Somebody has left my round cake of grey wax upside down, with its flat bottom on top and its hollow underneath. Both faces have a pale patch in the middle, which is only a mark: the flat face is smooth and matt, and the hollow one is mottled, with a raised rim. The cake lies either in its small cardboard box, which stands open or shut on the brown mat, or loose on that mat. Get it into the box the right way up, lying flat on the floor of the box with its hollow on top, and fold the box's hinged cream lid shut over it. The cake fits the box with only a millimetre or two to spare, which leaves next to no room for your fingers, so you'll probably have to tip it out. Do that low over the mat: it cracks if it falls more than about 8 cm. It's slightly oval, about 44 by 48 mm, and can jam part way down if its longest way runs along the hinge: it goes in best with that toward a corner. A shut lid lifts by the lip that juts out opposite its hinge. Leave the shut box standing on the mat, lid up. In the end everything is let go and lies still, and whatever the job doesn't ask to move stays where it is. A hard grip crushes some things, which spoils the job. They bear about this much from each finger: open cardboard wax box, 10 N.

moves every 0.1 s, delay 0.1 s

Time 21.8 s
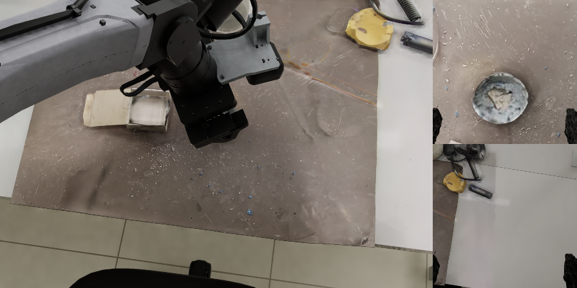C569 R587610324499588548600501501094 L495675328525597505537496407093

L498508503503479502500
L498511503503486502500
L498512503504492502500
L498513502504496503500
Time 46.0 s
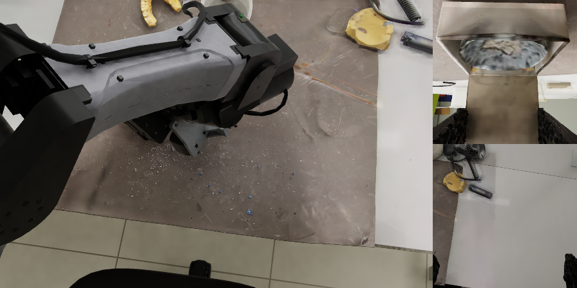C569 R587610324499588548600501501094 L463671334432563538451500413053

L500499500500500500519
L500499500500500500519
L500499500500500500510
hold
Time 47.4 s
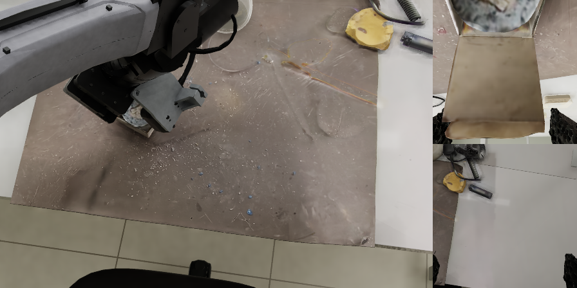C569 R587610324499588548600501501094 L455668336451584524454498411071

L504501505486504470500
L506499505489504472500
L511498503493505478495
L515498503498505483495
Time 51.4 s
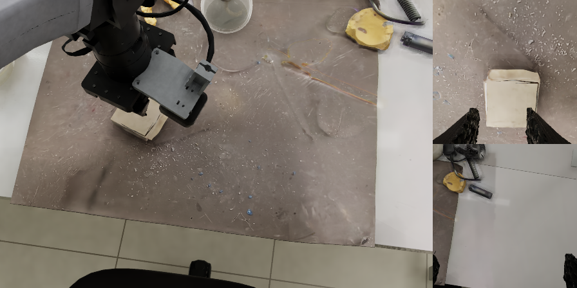C569 R587610324499588548600501501094 L473672328509600496451501413037

hold
hold
L496486495500501500528
L492472490500501500528
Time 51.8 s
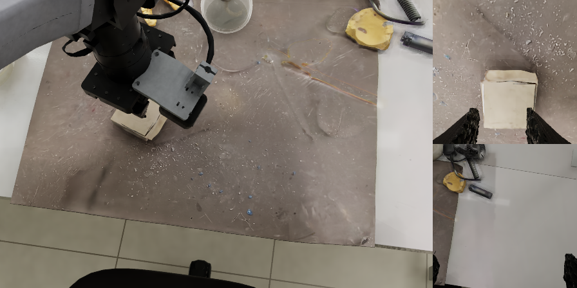C569 R587610324499588548600501501094 L473672328509600495451500413044

L489458486501501500540
L488447484502501499529
L490454488503501498516
L493468491503501498500
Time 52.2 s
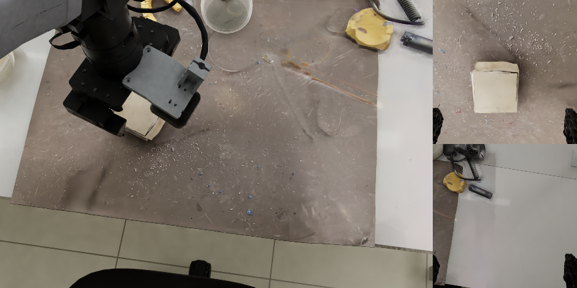C569 R587610324499588548600501501094 L471662325508600495451499413093

L494484493
L496490495
L497491497
L498491498
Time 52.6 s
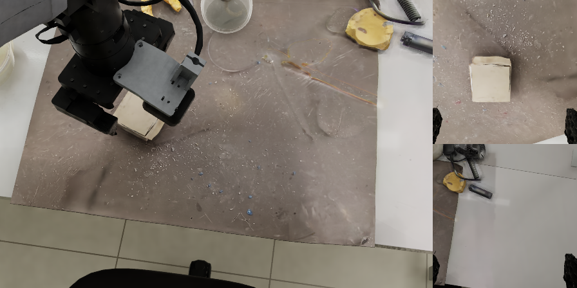C569 R587610324499588548600501501094 L470660324507600494451498413093

L498491499
L498493499
L498497499
L498501499
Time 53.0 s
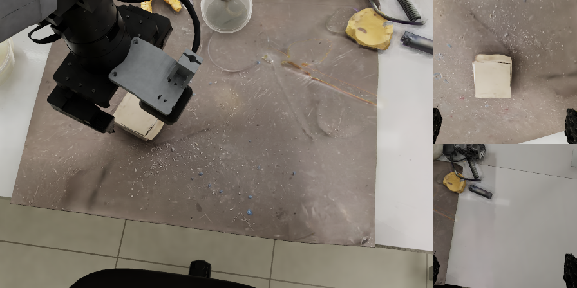C569 R587610324499588548600501501094 L470657324509600496451501413093

L499503499
L499503499
L499503499
hold
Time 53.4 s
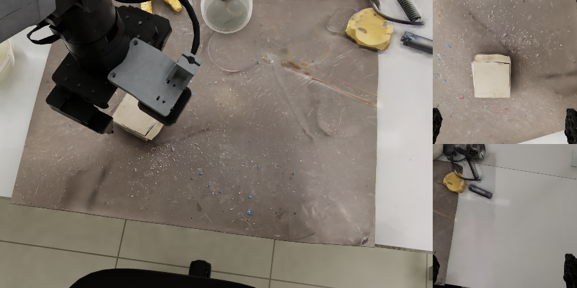C569 R587610324499588548600501501094 L469657323509600496451501413093

hold
hold
hold
hold
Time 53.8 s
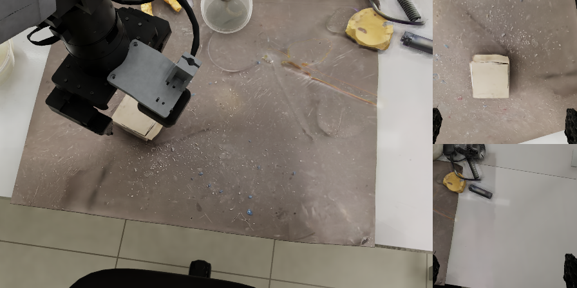C569 R587610324499588548600501501094 L469658323509600496451500413093

hold
hold
hold
hold
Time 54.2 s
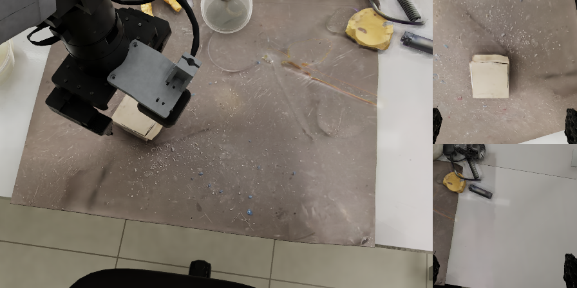C569 R587610324499588548600501501094 L469658323509600495451500413093

hold
hold
hold
hold
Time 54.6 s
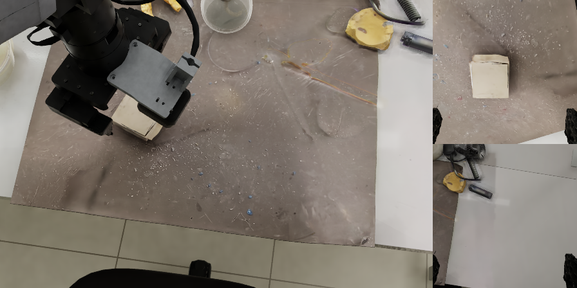C569 R587610324499588548600501501094 L469658323509600495451500413093

done
